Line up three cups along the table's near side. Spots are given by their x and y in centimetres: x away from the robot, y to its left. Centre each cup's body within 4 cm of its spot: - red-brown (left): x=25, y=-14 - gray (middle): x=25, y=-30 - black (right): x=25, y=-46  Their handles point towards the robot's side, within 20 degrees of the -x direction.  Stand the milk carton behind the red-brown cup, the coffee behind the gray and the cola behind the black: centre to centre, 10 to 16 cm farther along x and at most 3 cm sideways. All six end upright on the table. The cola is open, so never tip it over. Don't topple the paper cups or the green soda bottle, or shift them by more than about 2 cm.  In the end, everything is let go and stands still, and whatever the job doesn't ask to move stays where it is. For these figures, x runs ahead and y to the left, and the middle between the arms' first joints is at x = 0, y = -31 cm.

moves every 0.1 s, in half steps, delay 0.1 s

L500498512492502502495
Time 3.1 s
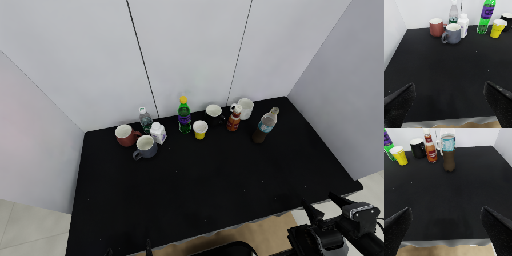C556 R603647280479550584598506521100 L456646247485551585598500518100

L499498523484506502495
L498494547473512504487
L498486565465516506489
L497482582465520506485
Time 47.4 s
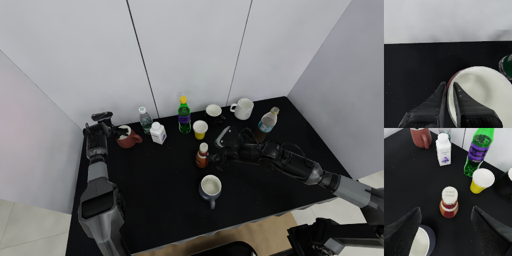C556 R520641321441568543559500581073 L409671357487585551597501524010

L497446501511502502491
L496448502511500502491
L496448502511500502491
L496448502511500502491
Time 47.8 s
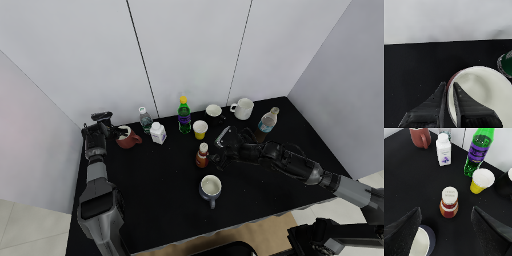C556 R520641321441568543559500581073 L409670356488585551597501522010

L496448502511500502491
L496454502511500502491
L496470502509500501491
L499486502
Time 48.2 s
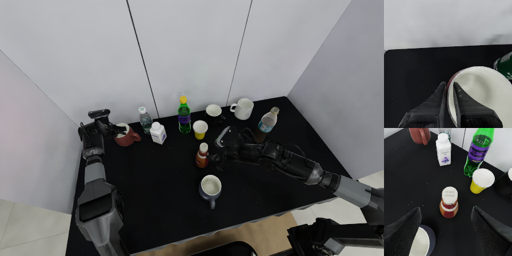C556 R520641321441568543559500581073 L409664356487583555597501522010

hold
L499506502
L499506502
L499506502
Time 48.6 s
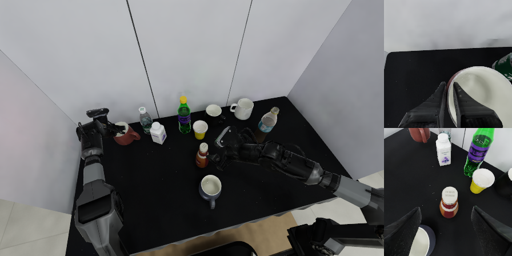C556 R520641321441568543559500581073 L409663357487582555598501522010

L500504500
hold
hold
hold
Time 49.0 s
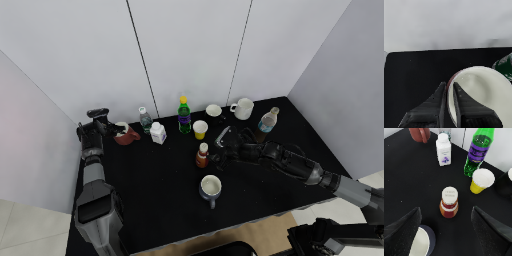C556 R520641321441568543559500581073 L409663357487582556598501522010

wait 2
R502500508500502500500 L514498493498506499491
R502500518498504499500 L530494484498514499491
R505498537497508498495 L553490470500524500491
R505498554497512498495 L571482465502532501491
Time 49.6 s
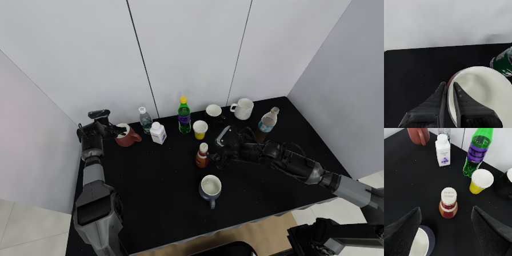C556 R520640323442568544560500580072 L412664354491583555599500517010

R507504552495510497500 L566478469502530501491
R507508555495510497494 L571480468502532501491
R508508560495510497495 L576484464502532501491
R508510558495510497500 L573488464502530501491
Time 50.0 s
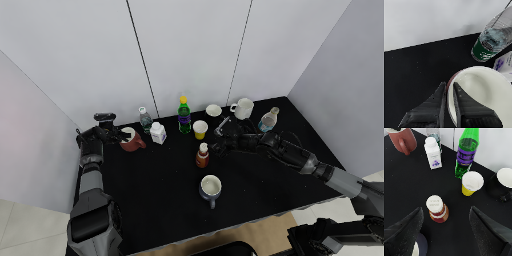C556 R522639332445569546565500576065 L422661348500583556600500501010

R511510560495510497495 L576492461500532500491
R513512561495510497495 L576494457500532500491
R512512558495510497500 L573496457500530500491
R514514559495510497495 L574498453500530500491
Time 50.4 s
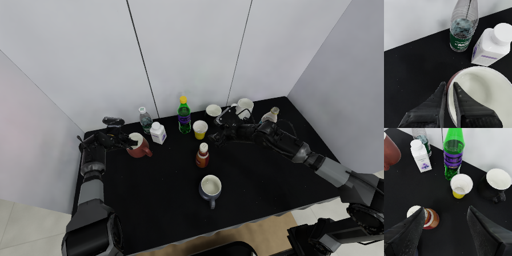C556 R524640342449571548569501572061 L433660340509582556599501484010

R514516562495508497495 L576500449500530500491
R514516559495508497500 L572502449498530499491
R517518559497508498494 L574506446498530499491
R517518559497508498495 L573510443498532499491
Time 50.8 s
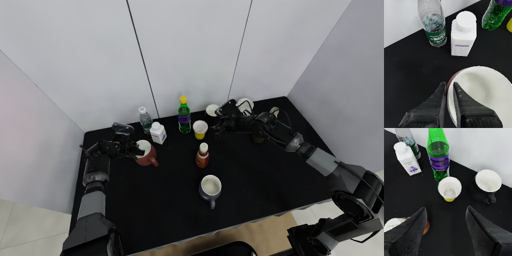C556 R526641350451572549572501569056 L442659333516582555596502471010

R515518558497506498500 L572512442498530499491
R517520559497506498495 L571514439498530499491
R518520560497506498495 L571516436497532498491
R519520558497506498500 L567516438497530498491
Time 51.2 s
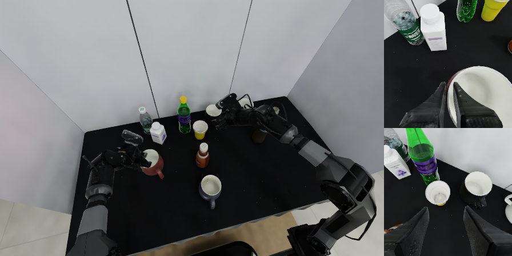C556 R528643360454573550574501567049 L452660324523582552590502456010

R519522558497506498500 L569520435497532498491
R520524561497506498500 L569524431495532497491
R519524558497506498500 L567524431495532497491
R521524559 L565528430495532497491
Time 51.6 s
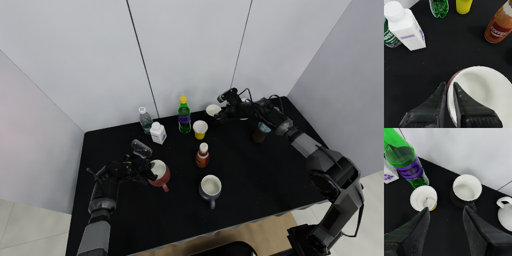C556 R531646369456574551577501564048 L461662314531582549582503443010

R523524560498504499500 L567530427495534497491
R522522555500504500500 L562530431493532496491
R522524555500506500500 L557534439493530496491
R520524554 L548534448493526496491
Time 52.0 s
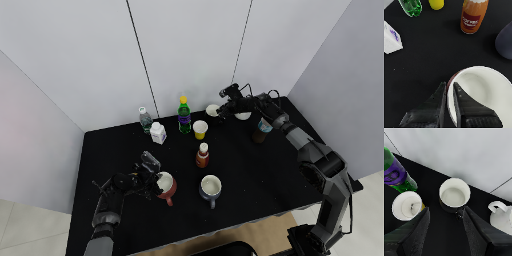C556 R535649379458574553578500562048 L469666304537582544572504431010

R518522550500504500500 L542532454493524496491
R515518536 L533524464493518496491
R512516529499502502500 L526524474495514497491
R510514525 L523524479495512497491
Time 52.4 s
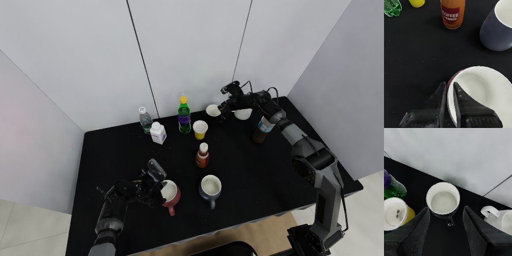C556 R538651386459574554579500561048 L473669299541582539565504424010

R509514523501502503500 L522526481493510496491
R510514521 L521524483493510496491
R508510517 L518522483493510496491
R506510520 L517524485492508495491
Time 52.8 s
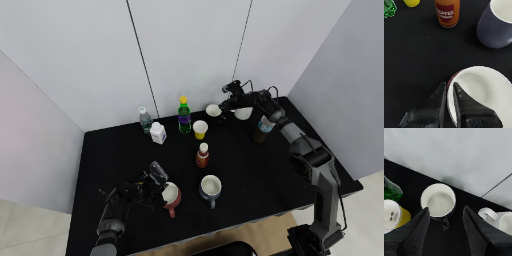C556 R539653389459573554580500561048 L475671297542582539562505422010

R506508520502502501500 L516526487492506495491
R508510520 L516528487490506493491
R506510513 L516524487490506493491
R504508508 L516520487490506493491
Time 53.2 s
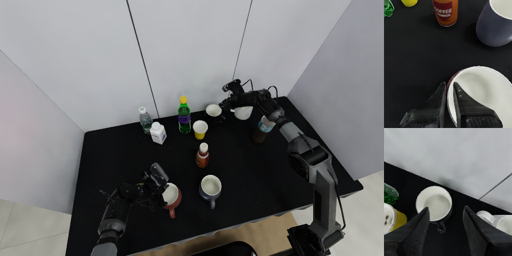C556 R540653392459572555580500560048 L475673297543582539561505421010

R502506504 L513516487492504495491
R502506504 L513514487491504496491
R502506504 L513514487489504495491
R502508504 L514514485490504493491
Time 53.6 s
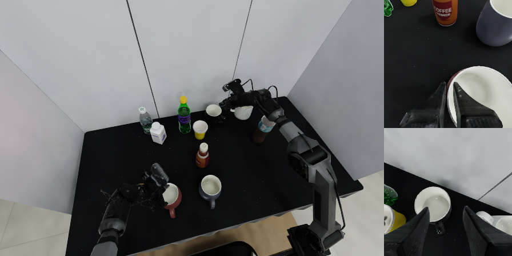C556 R540653392459572555580500560048 L475674297543582539562505421010

R503508502 L510512488492504495491
R502504501 L509508489493504496491
L508504491
L506502494
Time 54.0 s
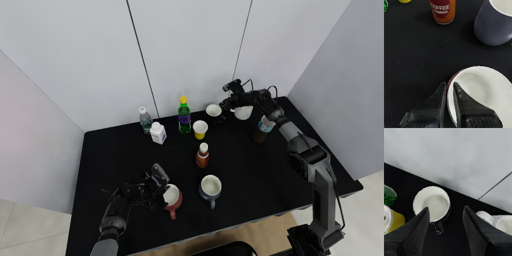C556 R540654392459573555580500560048 L476675297544582536561502421010

L504500498
hold
hold
hold
R493514510 L500498500500500500537
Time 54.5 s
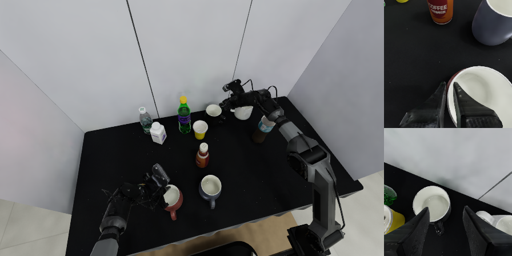C556 R540654392459573555580500560048 L476675296545582535560501420010

R487530520 L499498502500500500537
R480552530 L496498502500500500528
R475568534 L493500503501500503508
R476562532 L493500503
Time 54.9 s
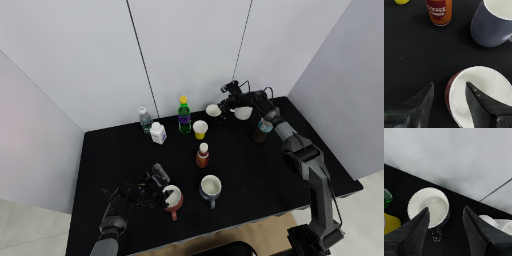C556 R539660395459573555580500560048 L477675296546582535560500420046

R479560529 L494502501
R478558526 L494502501
R482546520 L494498501
R483532511 L493492500
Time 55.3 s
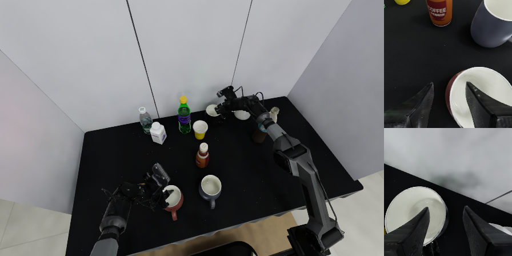C556 R537672400460574554580501559048 L477675296546582535560500420046

R487514506503500502460 L494476498
R490512501503500499460 L494462494
R494514498501500498466 L492446490
R498516499501500498485 L489438488
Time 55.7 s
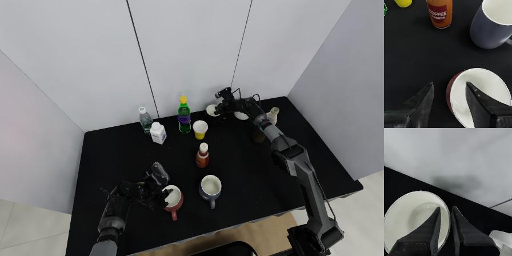C556 R534673401458572556580500560011 L477670296546582535560501420046

R501516498498500499490 L485436486
R501516498498500499490 L482436483
R501502498498500499490 L487458487
R502486497 L491478492
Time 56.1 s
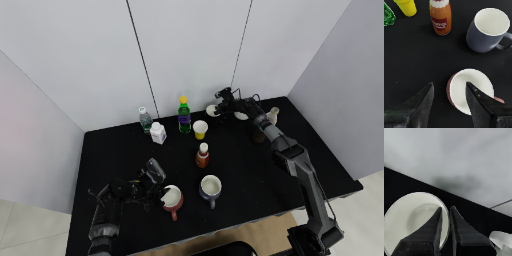C556 R534672401458572556580500560011 L475660294546582535560501420046

R507470493498504499490 L495494497
R510458488498506499490 L494498498
R510450488500508500490 L496498499
R508448488502508501490 L496498499
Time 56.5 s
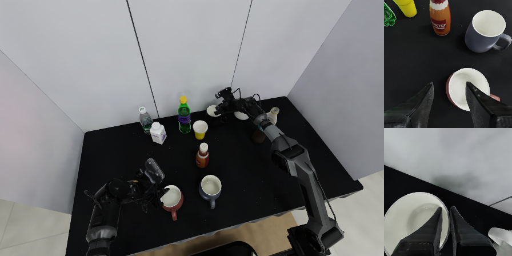C556 R536672400460574555581500559011 L475659294546582534560500420046

R507442490503508502490 L496498499
R504438491507508504490
R501434491508508505490
R500430493510508507490
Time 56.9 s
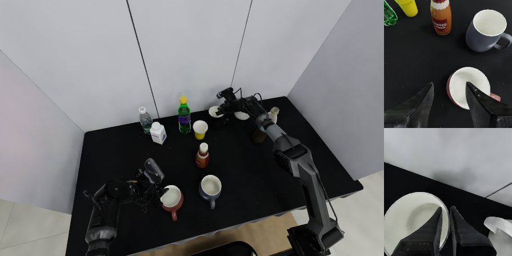C556 R538672398464577553583500556011 L474659294545582535560501420046

R498426496512508508490
R497422498513508509490
R494424501513506509490
R492428504515504510490
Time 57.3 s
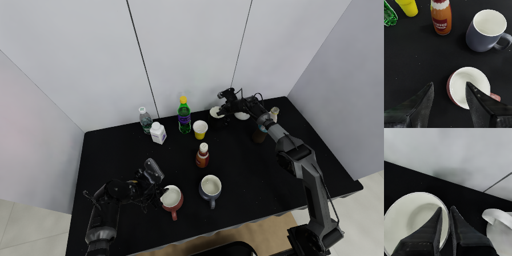C556 R540671396467578553585500553011 L474659294545582535560501420046

R491434506515502510490
R491436506513502509490
R490436508513502509490
R490434508513502509490
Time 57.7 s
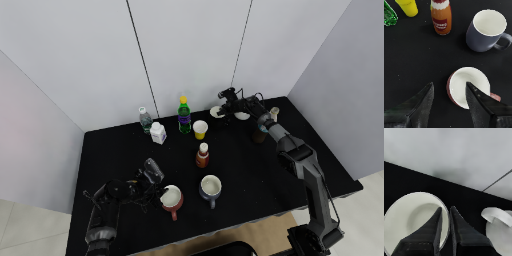C556 R540670396467577554585500553011 L474659294545582535560501420046

R491442506513502509490
R494456506510502507490
R497478505505502503490
hold
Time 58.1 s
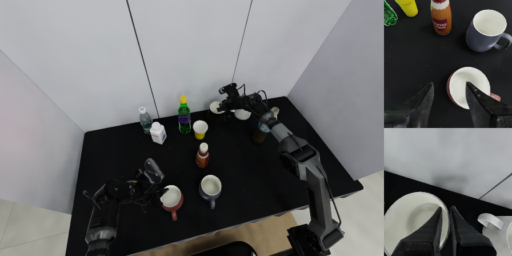C556 R538661397464572559586500552011 L474659294545582535560501420046

R500508500
R501512498
R499512497
R501510498
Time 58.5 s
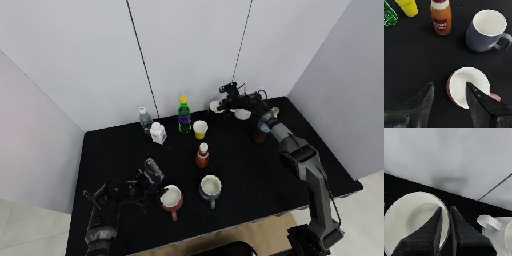C556 R539661397465572559586500552011 L474659294545582535560501420046

R501506498
hold
hold
hold
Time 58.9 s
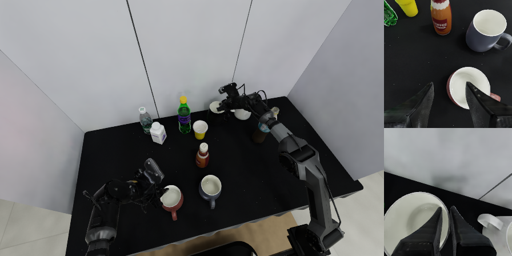C556 R539662397465573559586500552011 L474659294545582535560501420046

R506490487500506500490 L497496508499496502500
R512478474500512500490 L492494516496492502500
R521460457502518501490 L489492528493486503505
R526442445505524503490 L488494537489482502505
R527440448505522503490 L490496537489482502500
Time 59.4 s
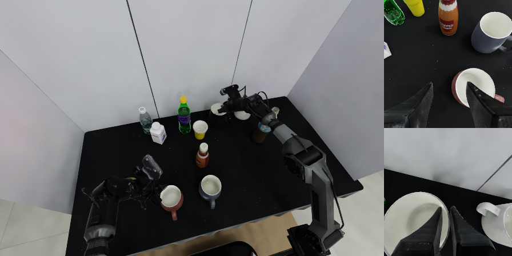C556 R541660391470575559589500546011 L472657297542583537564502423049

R529444445505522503490 L491496539489480502500
R532452440505522503490 L491496542488478504500
R529462440503520502490 L493498541491478503500
R530466436503518502490 L493498541491476503506
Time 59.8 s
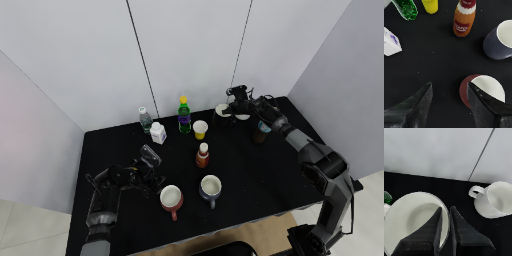C556 R546652381477574563594500534011 L470655304536585537572500431050

R531470432503516502490 L491498542492476502506
R532474433503516502490 L491498542493478503500
R530480429504514501490 L491496542493478503500
R531484427504514501490 L493496543493476503500
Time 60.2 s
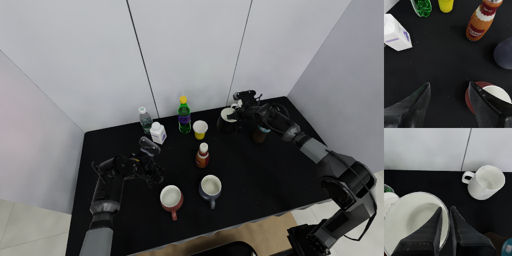C556 R551647369483574565597500524011 L468653310530588538580499440055

R528488428503512499490 L494496542496476502500
R529494426503512499490 L493498541496476502507
R532502423503514499490 L493498543496476502507
R532508423501514498490 L493496543499476502500
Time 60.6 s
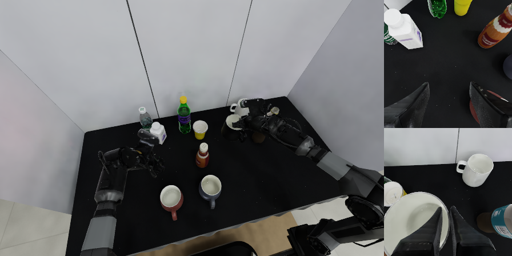C556 R556645355488573568599501517011 L465651317522589540588500453062

R533514421499514497490 L493496543499476502500
R533516421499514497490 L496496543499476502500
R532520423499514497490 L496496543502476501500
R532524423499514497490 L496498543502474501506
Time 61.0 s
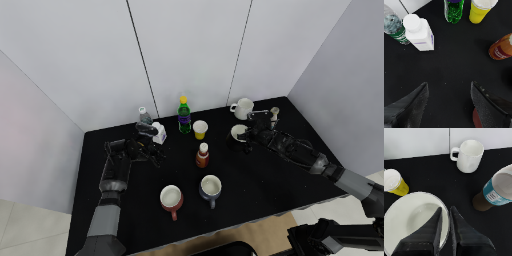C556 R559646341492573568600502509011 L464650324515589543594501465062

R532530423501514496490 L496496543502474501506
R531530427501514496490 L495496544503476499500
R533536428501514496490 L495496544504476501500
R533540428501516496490 L496496546504474501500
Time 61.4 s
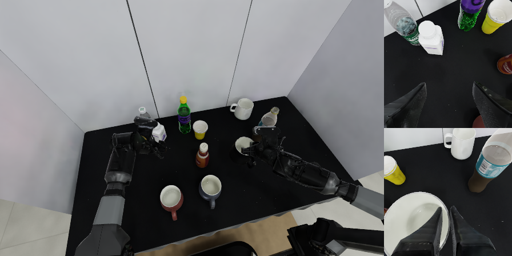C556 R563650328496573568600503503011 L462648330509589546598502479067

R530540436500514493490 L499496542504476501500
R528546439500516493490 L498494544507474500500
R529552440500518493490 L496494546507474500500
R526544453502516494490 L498496539506478499500
